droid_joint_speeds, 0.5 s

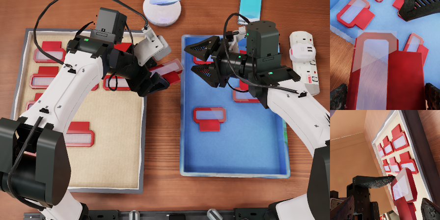R joints 13 95 58 -1 -47 71, 386 -44 183, 37 83 -43, -36 -30 -88, 64. L joints -16 105 79 -45 39 38, 360 43 150, 8 -67 -74, -88 -40 27, 70. Camera 35 22 888, 30 0 -95, -1 -100 -1

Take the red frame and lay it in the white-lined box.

[0.00, -0.01, -0.03, 0.04, 0.00, 0.02, 0.29, -0.01, 0.01, 0.02, -0.03, 0.02, 0.01, 0.40]
